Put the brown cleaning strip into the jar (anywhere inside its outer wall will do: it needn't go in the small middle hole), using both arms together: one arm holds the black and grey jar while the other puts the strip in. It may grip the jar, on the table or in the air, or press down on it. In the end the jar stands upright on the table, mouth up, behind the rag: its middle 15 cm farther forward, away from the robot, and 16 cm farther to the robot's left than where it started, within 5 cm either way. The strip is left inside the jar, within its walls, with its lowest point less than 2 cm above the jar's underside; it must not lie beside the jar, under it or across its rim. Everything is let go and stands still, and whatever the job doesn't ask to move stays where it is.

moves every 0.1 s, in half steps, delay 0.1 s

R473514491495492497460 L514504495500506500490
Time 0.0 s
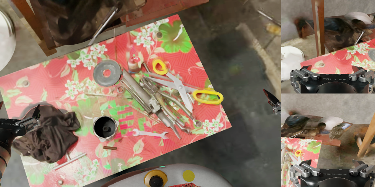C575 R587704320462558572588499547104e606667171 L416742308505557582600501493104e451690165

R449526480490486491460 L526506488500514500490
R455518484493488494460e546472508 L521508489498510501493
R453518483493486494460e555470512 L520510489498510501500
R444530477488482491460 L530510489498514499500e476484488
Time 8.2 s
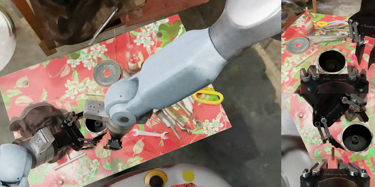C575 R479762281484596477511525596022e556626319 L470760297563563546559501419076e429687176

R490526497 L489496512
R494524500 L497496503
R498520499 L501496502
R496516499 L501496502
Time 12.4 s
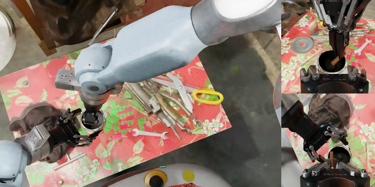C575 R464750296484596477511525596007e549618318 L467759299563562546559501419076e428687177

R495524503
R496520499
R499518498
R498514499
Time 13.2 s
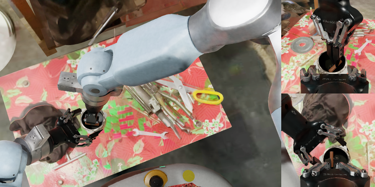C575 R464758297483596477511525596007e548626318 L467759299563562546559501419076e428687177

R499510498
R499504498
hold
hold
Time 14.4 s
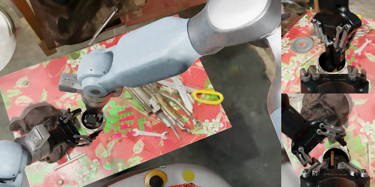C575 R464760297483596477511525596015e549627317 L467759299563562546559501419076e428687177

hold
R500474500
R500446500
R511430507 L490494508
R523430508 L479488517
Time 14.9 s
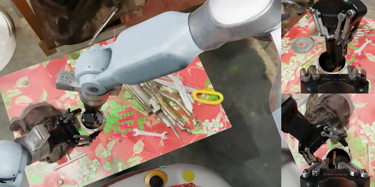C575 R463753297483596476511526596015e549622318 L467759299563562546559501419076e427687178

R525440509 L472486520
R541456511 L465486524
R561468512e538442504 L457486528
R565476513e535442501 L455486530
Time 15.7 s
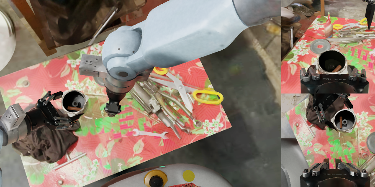C575 R480738301483596477511525596015e561602319 L453753311563562547559501419076e421687189

R508498502e479468492 L442504541
L452504535
R503500503 L452504535
L449506538
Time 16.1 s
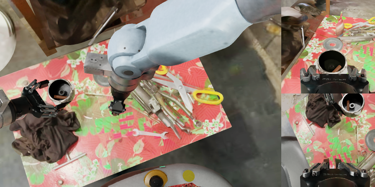C575 R482737301483596477511525596015e560598318 L443753319563562547559501419076e418687198

L460504527
Re487486495 L465512522
Re485484494 L465524522
R503500503 L470518519
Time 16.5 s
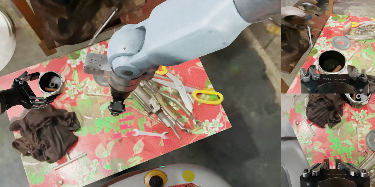C575 R482737301483596477511525596015e559597318 L435754326563562547559501419076e416687206

L483526508
L491536502
L494534500
L494528500
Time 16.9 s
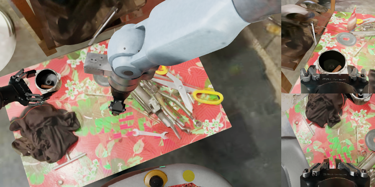C575 R482737301483596477511525596015e558596318 L431758328563562547559501419076e416687211

L496526499
L499524498e495496505
L499520496e493496502
L497512495
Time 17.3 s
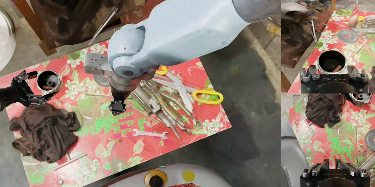C575 R482737301483596477511525596015e558596318 L431763328563562547559501419076e417687213

L497512497
L496514499
L499518498
L499516498
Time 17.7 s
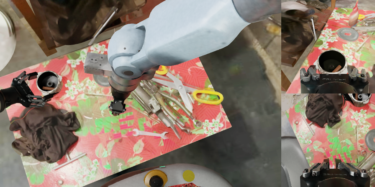C575 R482737301483596477511525596015e558596318 L431764328563562547559501419076e416687214

L499510498
L499504498
L499504498
L499504498
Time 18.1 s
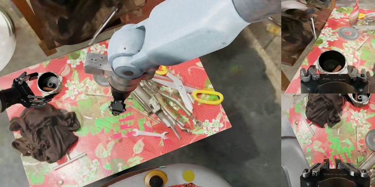C575 R482737301483596477511525596015e558596318 L431766328563562547559501419076e417687214

L499504498
L499504498
L499504498
L499504498
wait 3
L501502498500500500521
L501502498500500500521
L501500498500500500518
L501500498498500499506
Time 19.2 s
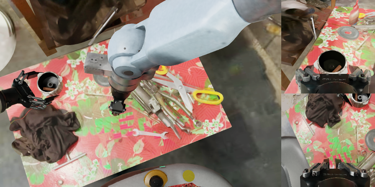C575 R482737301483596477511525596015e558596318 L431766328563562547559501419092e417687215

hold
hold
hold
L490490489
L478478482
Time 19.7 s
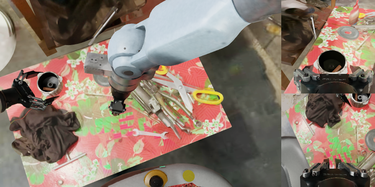C575 R482737301483596477511525596015e558596318 L431766328563562546559500419095e416687214

L466462479
L467452477
L467440477
L469432477
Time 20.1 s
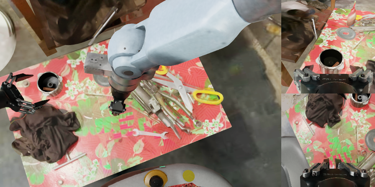C575 R482737301483596477511525596015e558596318 L425758323563563546559500419095e412684209

L474438483
L479446484e469468469
L492470492e478478480
L497494495
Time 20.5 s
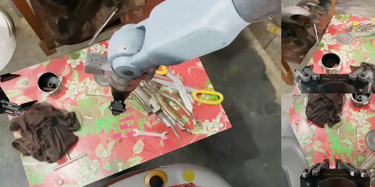C575 R482737301483596477511525596015e558596318 L419747320563562547559500419095e407679204

L506502500
hold
hold
hold
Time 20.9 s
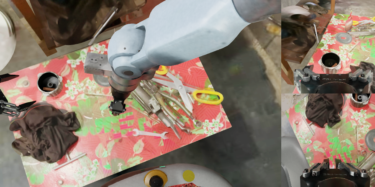C575 R482737301483596477511525596015e558596318 L419746319563563546559500419095e406678203

hold
hold
hold
hold
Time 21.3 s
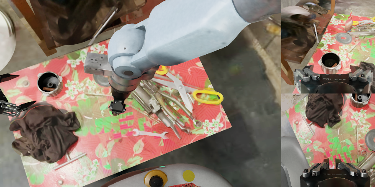C575 R482737301483596477511525596015e558596318 L419746319563563546559500419095e406678203

hold
hold
hold
hold
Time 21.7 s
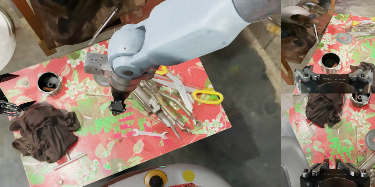C575 R482737301483596477511525596015e558596318 L419746319563562546559500419095e406678203

hold
hold
hold
hold
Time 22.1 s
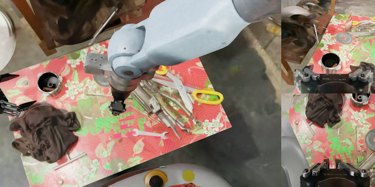C575 R482737301483596477511525596015e558596318 L419746319563562546559500419095e406678203

done
